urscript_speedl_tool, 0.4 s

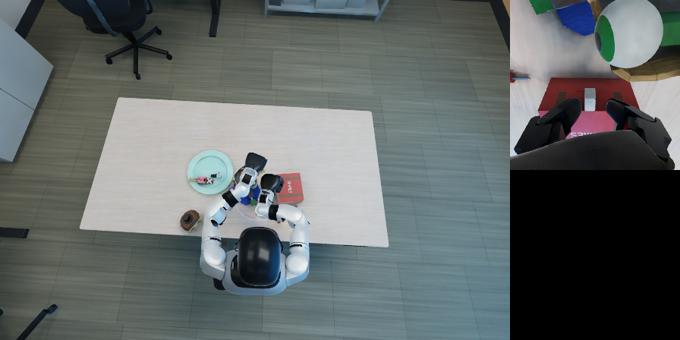R 99 1037 272, 34 94 6, -11 -2 99, 26, tips -9 65 130, -10 97 129, -47 41 57. L 27 965 323, 1 100 0, 59 -1 81, 13, tips 2 73 121, 1 94 126, 45 46 56. Camera 1132, 1 95 32, 100 -1 0

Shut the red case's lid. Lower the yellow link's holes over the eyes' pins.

speedl(in_tool([0.001, -0.023, -0.042, -0.26, 0.01, -0.69]), a=5) # right
rq_move(161) # right
set_thumb([0.000, -0.002, 0.001]) # right
set_index([-0.001, 0.003, 0.001]) # right
set_middle([0.000, 0.000, 0.000]) # right
speedl(in_tool([0.006, -0.006, -0.001, 0.00, 0.00, -0.01]), a=5) # left
rq_move(255) # left
set_thumb([0.000, 0.000, 0.000]) # left
set_index([0.000, 0.000, 0.000]) # left
set_middle([0.000, 0.000, 0.000]) # left
